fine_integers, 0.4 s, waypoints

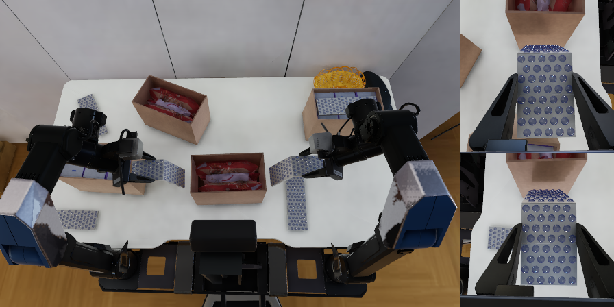R 240 -191 182, -4 71 -71, 100 3 -2, 55. L 223 204 182, 4 -71 -71, -100 -7 2, 55. Camera -12 -16 861, 38 2 -92, 2 -100 -2
24014,-19064,18176,-17282,-17710,-6903,5529,22261,20365,18169,18310,-16928,7394,5525

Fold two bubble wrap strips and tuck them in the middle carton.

23476,-13576,18340,-17023,-17995,-7054,4418,22238,15031,18339,18153,-17130,7440,4420
